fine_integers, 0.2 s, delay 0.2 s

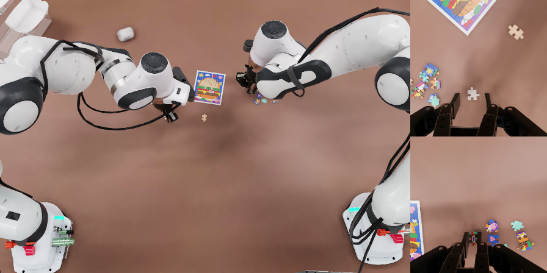R 452 -171 26, 1 6 -100, -15 -99 -6, 17. L 368 131 28, 1 -1 -100, -87 -49 -1, 40. Camera -187 17 1302, 34 -1 -94, -3 -100 0
45242,-17071,2573,-30688,2272,-5,1727,36766,13123,2810,27148,-15786,265,4012

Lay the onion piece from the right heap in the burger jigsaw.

45214,-17095,2574,-30689,2277,-2,1720,36780,13379,4349,22441,-21983,33,4158
